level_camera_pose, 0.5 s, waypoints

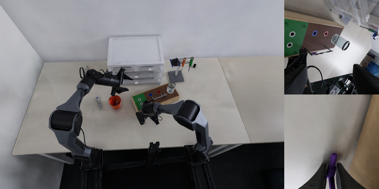R 84 973 415, 22 94 27, -43 -15 89, 12. L -70 758 502, 75 61 24, 39 -71 59, 60. Camera 990, 1 87 50, 100 -1 0
R521743354522594527457485589012 L483689376575561524539429559060

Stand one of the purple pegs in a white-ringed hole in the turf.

R518740346530593520488483598006 L483690375575561524539429559060
